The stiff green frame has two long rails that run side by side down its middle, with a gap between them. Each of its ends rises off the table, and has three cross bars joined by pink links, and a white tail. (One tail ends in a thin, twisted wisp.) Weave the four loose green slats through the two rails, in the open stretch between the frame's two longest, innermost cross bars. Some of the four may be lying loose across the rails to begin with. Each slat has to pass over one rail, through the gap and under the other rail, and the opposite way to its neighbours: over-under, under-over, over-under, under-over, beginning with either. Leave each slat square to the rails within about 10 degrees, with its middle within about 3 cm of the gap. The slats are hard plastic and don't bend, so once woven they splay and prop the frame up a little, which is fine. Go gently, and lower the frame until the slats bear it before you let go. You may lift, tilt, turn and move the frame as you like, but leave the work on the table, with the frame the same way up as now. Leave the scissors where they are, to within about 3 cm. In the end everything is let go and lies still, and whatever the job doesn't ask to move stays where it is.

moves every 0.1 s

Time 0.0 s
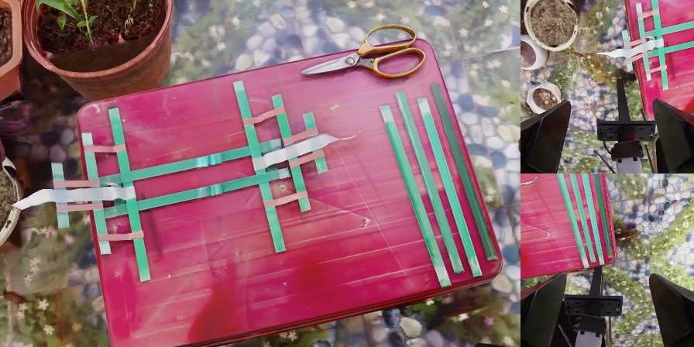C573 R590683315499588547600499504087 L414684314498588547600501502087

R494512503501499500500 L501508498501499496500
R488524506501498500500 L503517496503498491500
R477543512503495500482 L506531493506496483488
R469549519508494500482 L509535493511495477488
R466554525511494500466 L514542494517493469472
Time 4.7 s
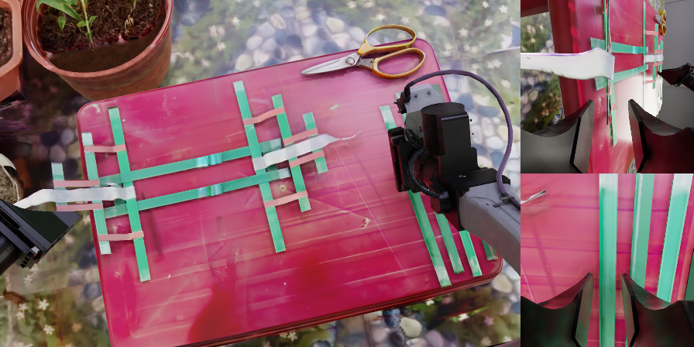C573 R562759332486582556597500525029 L428747308554536576545411510036

R501506495
R501506495497500499471 L499499501501500500464
R501506495497500499471 L499499501501500500464
R499506493497500501485 L499499501500500500483
R499505493497499501485
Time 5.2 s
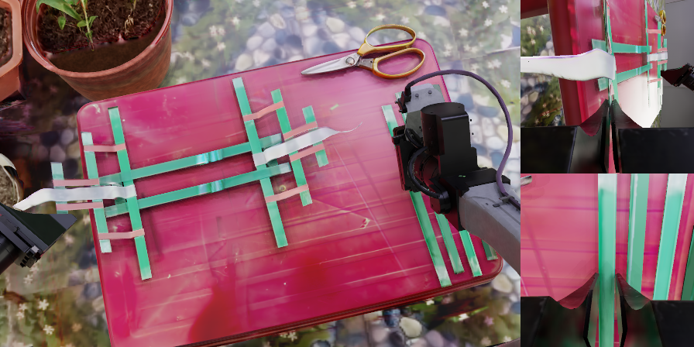C573 R562759332488582556597498524016 L428747309554536576546412510002

R498495496498499501485
R497484498499499501490
R489464499500501501490 L501497499
R480445500501503501490 L501493499
R465426504504507501490 L502486500500503500498
R456416509507512501490 L504479502500505500498
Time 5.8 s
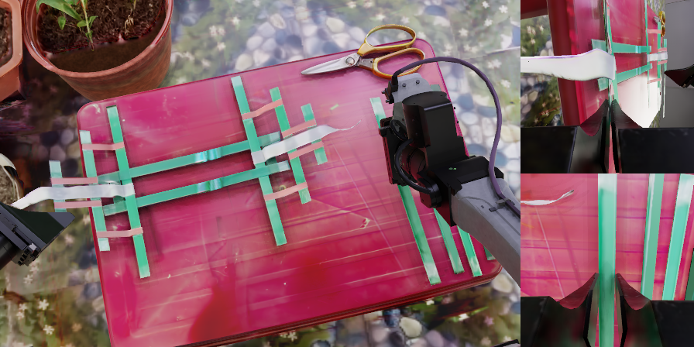C573 R556750332488582555597498523016 L427746309554537576545412511002

R451419507508517500490 L508475505500509500498
R452425504507520500490 L513475506500513499498
R454432504509523499490 L519479507499517498498
R456439506511524498490 L523482508498521497498
R455448509515525497490 L529490509497524496498
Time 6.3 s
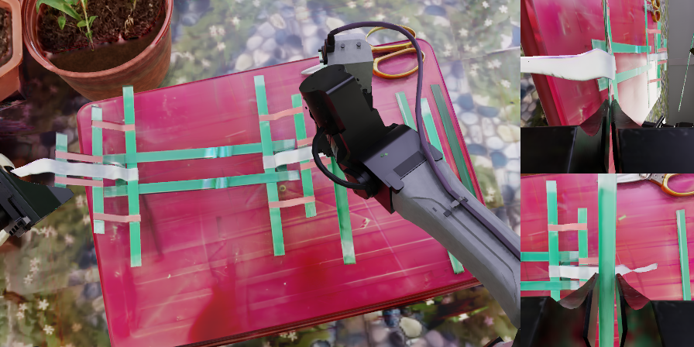C573 R525721338496572569600498507016 L430737317565538566550414500002

R454449512520526496490 L533495509497526495498
R452453518528526496490 L535498508498526495498
R450455522536526496490 L536497507499526495498
R457464522539524495490 L530496503499521495498
R462466523541523496490 L524495499499516495498
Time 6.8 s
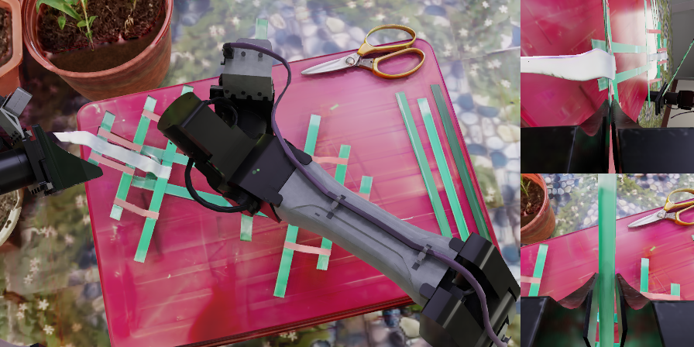C573 R498714343517546587599492485016 L441737325581540543549414486002

R474466522537519499490 L516495494498510494498
R482462520532516502490 L511495492498506494498
R494460514523512503490 L509495491498504494498
R501462510516509504490 L507494492498503494498
R503468506510506503490 L507494493498503494498
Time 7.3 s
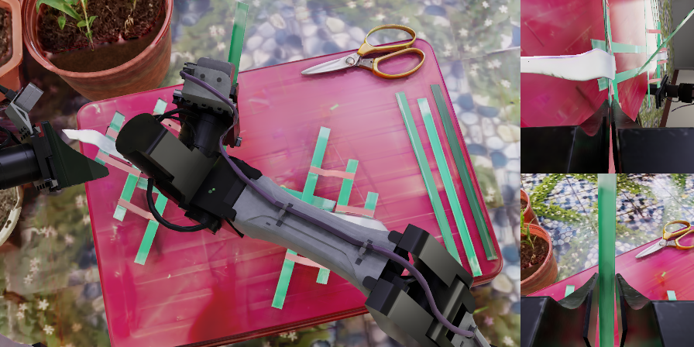C573 R491711348529520594596496472016 L443737325583540539549414484002

R503475504506504502490 L507494493498503494498
R503479502504503501490 L507494494499503494498
R503481502504503501490 L506495494499502495498
R502483502503502501490 L504497496499501497498
R501486501502501501490 L502498498
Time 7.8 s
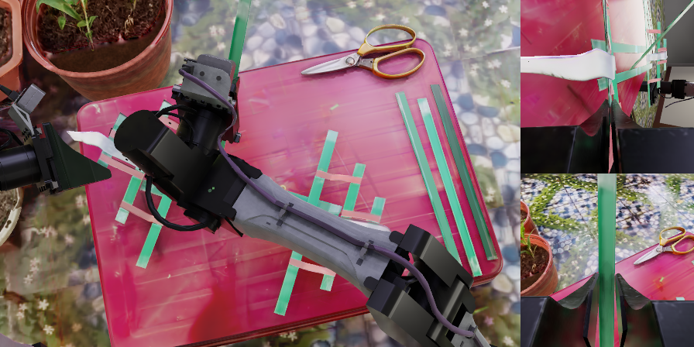C573 R492707349531516594595497469016 L444736323586536537545412483002

R501491501
R501494500
R501496500
R501497500
R501497500
R501497500
R501497500
R501497500
R501497500
R501497500
R501497500
R501497500
R501497500
R501498500
R500498500
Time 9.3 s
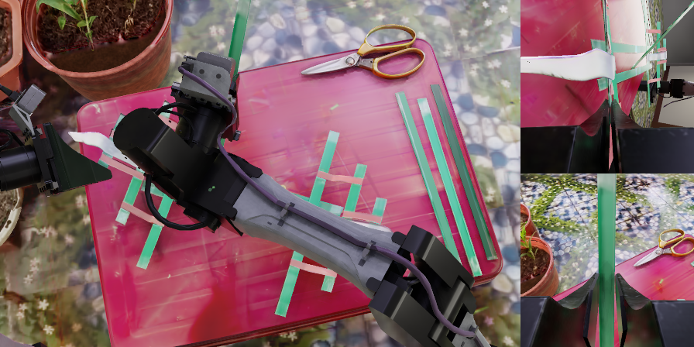C573 R492705349531516594595498469016 L445736323586536536544412484002

hold
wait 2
R501509506499500498490
R502516513499500496490
R497521509499499496490
R492527504499497496490
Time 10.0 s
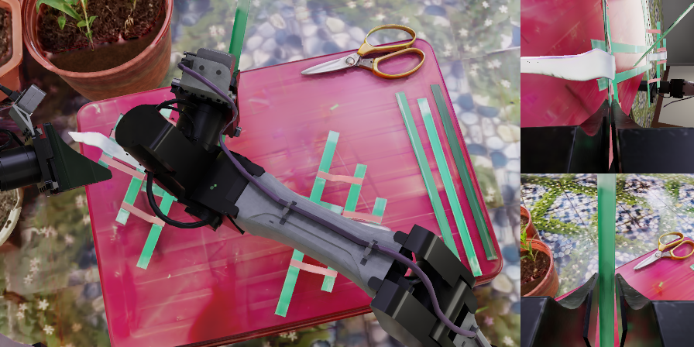C573 R492704350531514594595498469016 L445736323586536536544412484002

R490533499498497497490
R490538496496498498490
R494543498493499499490
R496551499489499500490
R493560494485499499490
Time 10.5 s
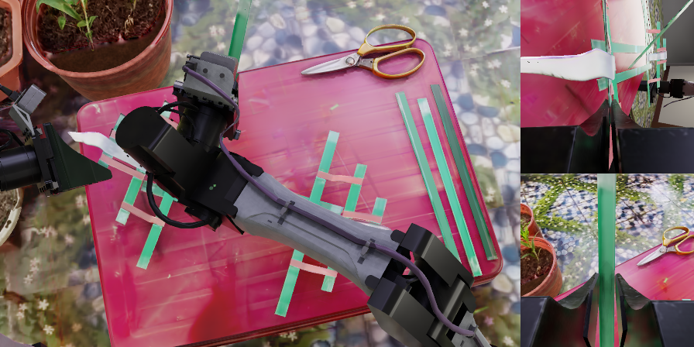C573 R491707349530518594595501469016 L445736323586536536544412484002

R492565490483498499490
R492571483480498499490
R495574479478499498490
R494575474476499498490
R495576469476499498490 L501498500
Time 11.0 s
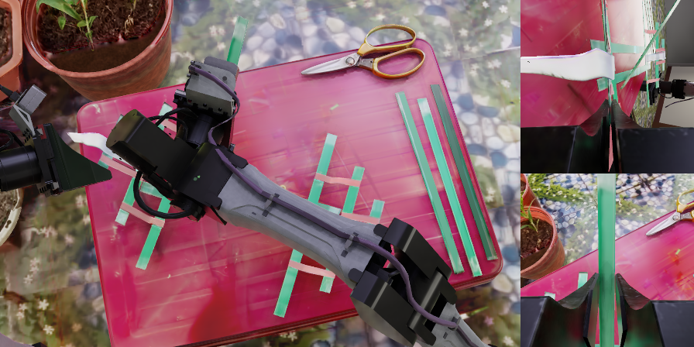C573 R488721346528536589595502470016 L444736323585538536545412484002

R496570463477499498490 L501498500
R496563461479500498490
R496555463481500498490 L501498499
R497550466484501497490 L501498499
R500546470486501496490 L501498500
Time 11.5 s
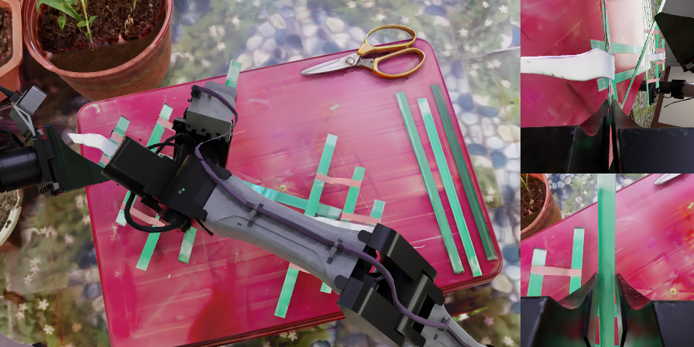C573 R485731335524553581595503470016 L444736323585537536545412485002

R501542473488501495490 L500498500
R503538480490501494490
R504534485492501494490
R504532490494500493490
R504530491495500493490
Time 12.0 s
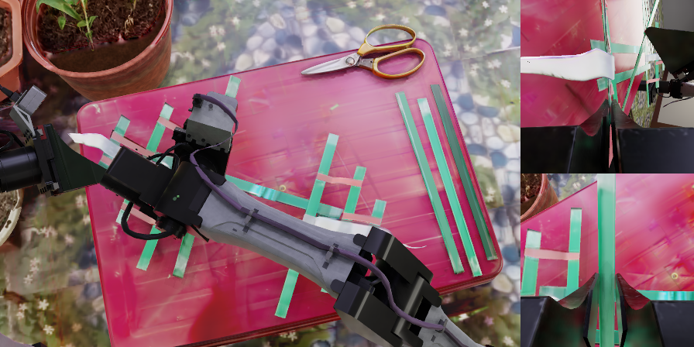C573 R484734332523558578595503469016 L445736323586536536544412485002

R504530492495500492490
R504530492495500492490
R504526492496500493490
R503516494497500495490
R504508496498500497490
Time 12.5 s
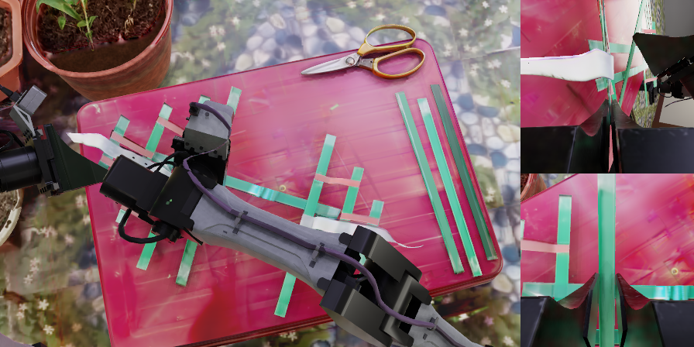C573 R485740330526559576595498469016 L445736323586537536545412484002

R504505498
R503504499
R502503500
R502503500
R502502500
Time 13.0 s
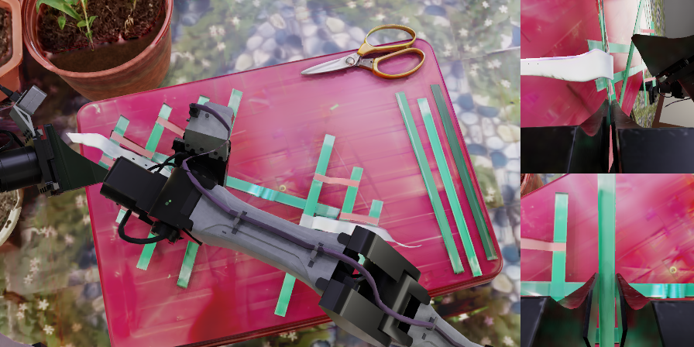C573 R485741329527559576595497469016 L445736323586537536545412484002

R502502500
R502502500
R502502500
R502502500
R502501500
R502501500
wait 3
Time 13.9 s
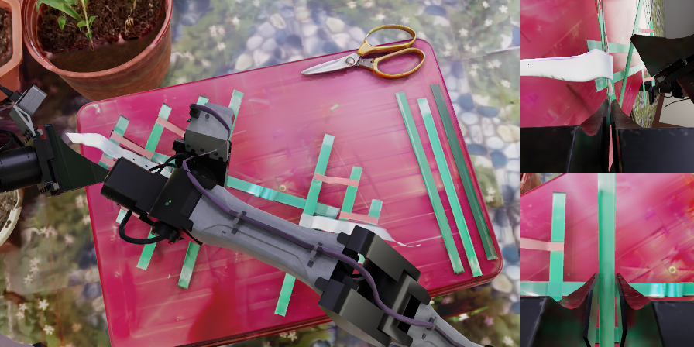C573 R485741329527559576595496469016 L445736323586537536545412484002

hold
hold
hold
hold
hold
R499488501
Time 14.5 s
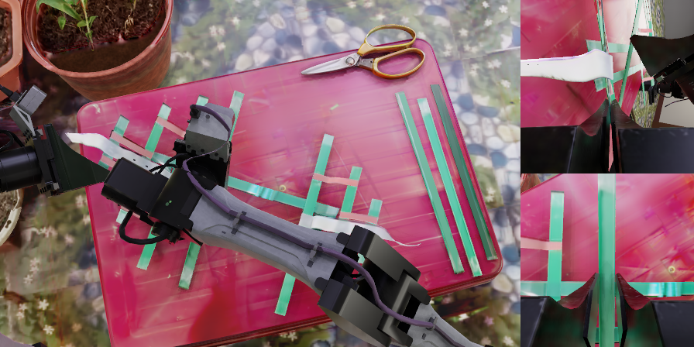C573 R486742329527559576595495469016 L445736323586537536545412484002

R499478501
R501462502503498500490
R502448503505496500490
R506431514511495499490 L499502500501500500498
R508409527518495500490 L498502500502500500498
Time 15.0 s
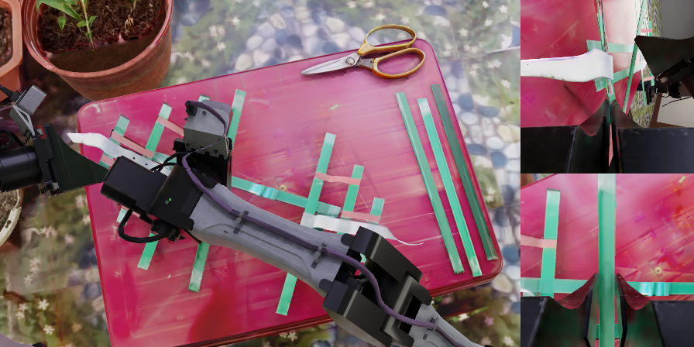C573 R488737329529559576596487473016 L445735323586535536543411484002

R506394544527498501490 L498503499503500499498
R504390558533500503490 L498504499504500499498
R504405562539502503490 L498504498504500498498
R505420557543502501490 L498506497505500498498
R503435542540502502490 L498507496505500498498
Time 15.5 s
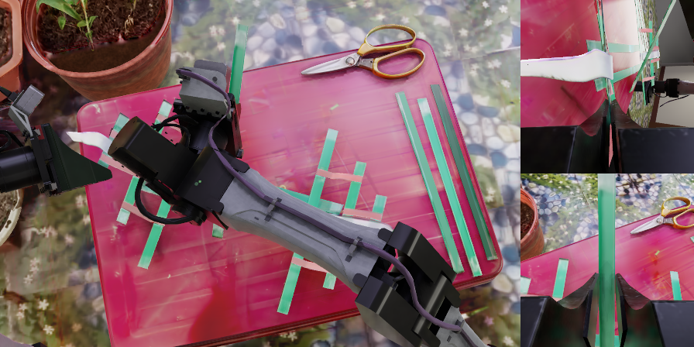C573 R491719344528533590596484476016 L445735323587532537540410482002

R497439534537502506490 L498508496505500498498
R497439525531503509490 L498507497504500499498
R501438519526504512490 L499506497
R504437514522505514490 L500506495
R505439510517505515490 L501506494
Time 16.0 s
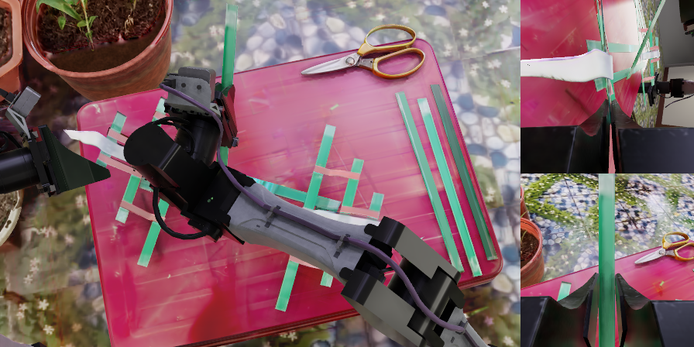C573 R489717350526514596596483477016 L444735323587530538540411478002

R506444507514505515490 L501506495
R506451505511505514490 L500505498
R506454504510504513490 L499504500
R505460503509503512490 L499504500
R502470502507502510490 L499504500
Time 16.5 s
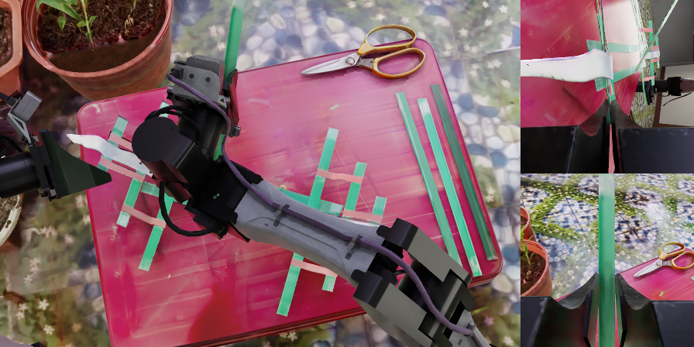C573 R491706352529507595596493472016 L444735322588528538539411477002

R499484501504500507490 L499504500
R497497501501500503490 L499504500
R496502501 L499503500
R496502501 L500502500
R497502501
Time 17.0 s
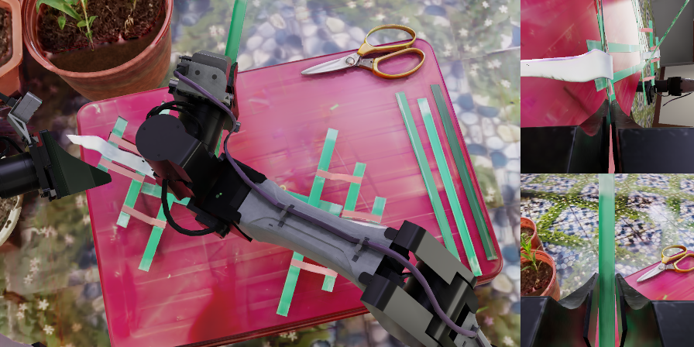C573 R491703352529506595596498471016 L444736322588529538539410478002

R497504501
R498506500
R498506500
R499507500
R499507500
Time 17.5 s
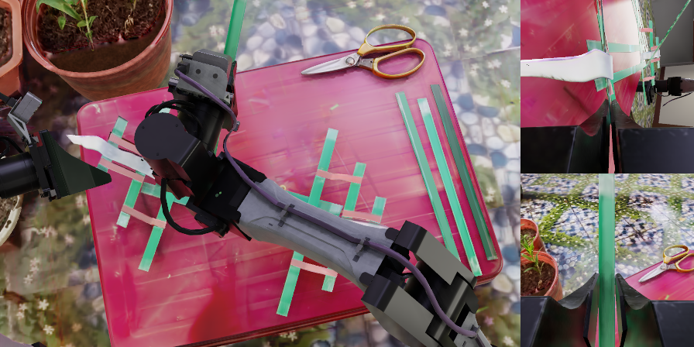C573 R491702352529506595596499471016 L444736322588529538539410478002

R499507500
R499506500
R498505501
R498505501
R498505501
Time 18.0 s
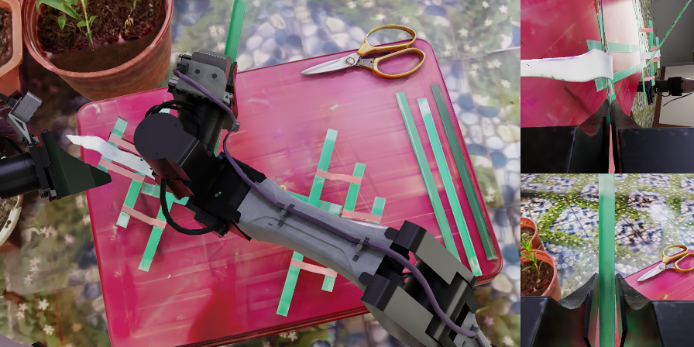C573 R491703352529506595596498471016 L444736322588529538539411478002

R498504500
R499502500
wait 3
R500508503501499500490
R502516506
R503524509502499500490
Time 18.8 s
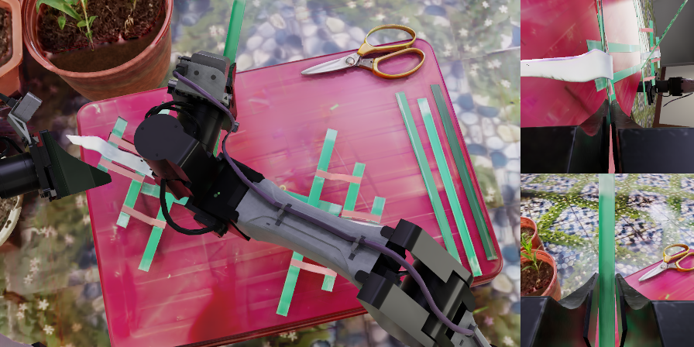C573 R491705352530506595596498471016 L444736322588529538539411478002

R505530510
R504527510502499499490
R503520508503498500490
R502510505503498501490
R501504503503498502490
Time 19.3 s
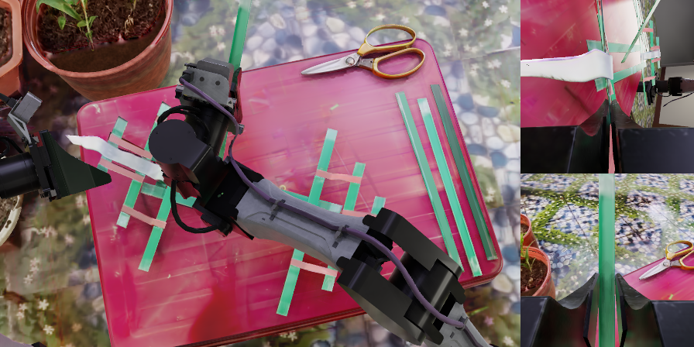C573 R492713355530504595596496471016 L444736322588529538539411478002

R501501502
R501502501
R502504501
R502505501
R502504501
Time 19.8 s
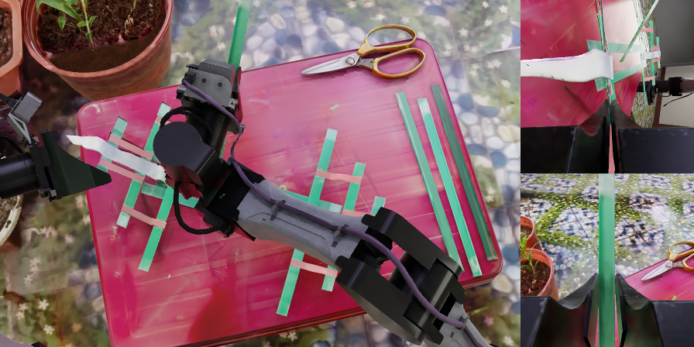C573 R492714355529503596596498471016 L444736322588529538539411478002

R501501501
hold
hold
hold
hold
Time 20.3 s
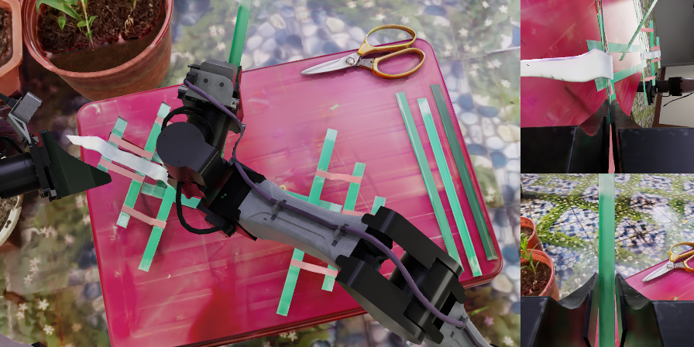C573 R492714356528503596596498472016 L444736322588529538539411478002

R498506493499500499490
R495511487
R493515484497500501490
R492515484496500503490
R490525480492500503490
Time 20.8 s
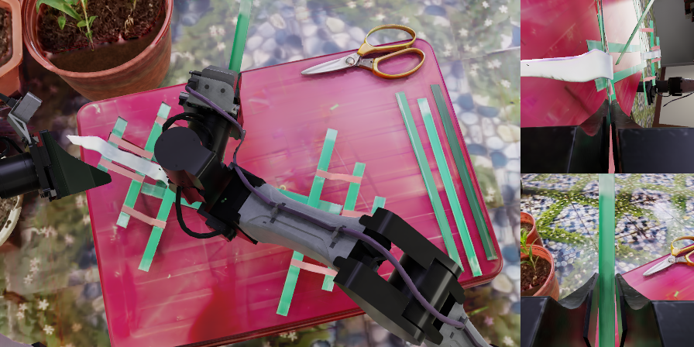C573 R492718354527506596596498473016 L444736322588529538539411478002

R491533478489500501490
R492537475487501502490
R492535473486501503490
R491534469485501503490
R492535466484501503490
